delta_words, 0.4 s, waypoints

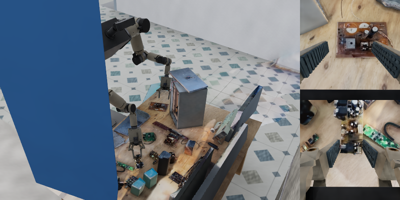R -79 1241 1185, 10 91 -41, -99 4 -15, 42. L 115 1237 1827, -12 85 -50, -97 1 24, 75. Camera 1304, 0 56 83, 100 0 0

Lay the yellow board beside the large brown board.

R right 22 up 16 away 106 tipaway 2 ccw 24 tipleft 4 close 14 L open 1
